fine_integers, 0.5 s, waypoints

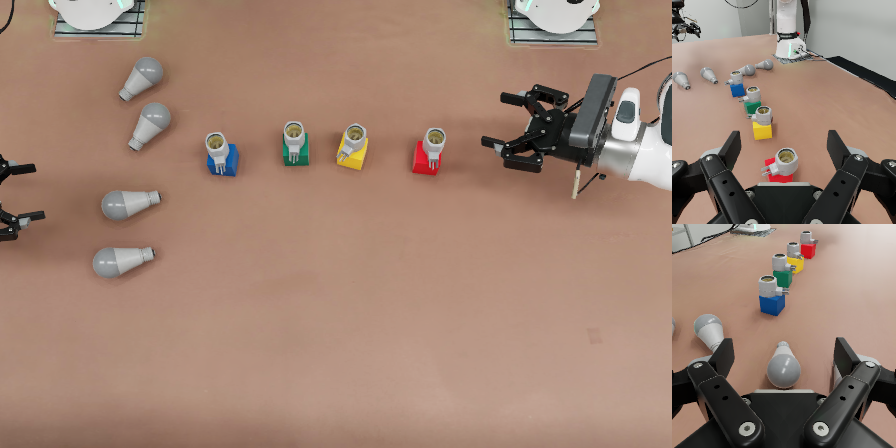R 514 -474 175, -31 89 -33, 94 33 -1, 87. L 403 285 229, -42 -86 -29, -90 43 0, 87. Camera 859 22 1042, -31 0 -95, 0 100 1
51439,-47363,17461,-11554,-16221,-8152,8734,40325,28466,22905,10311,-16386,7647,8727

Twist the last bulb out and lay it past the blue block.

done
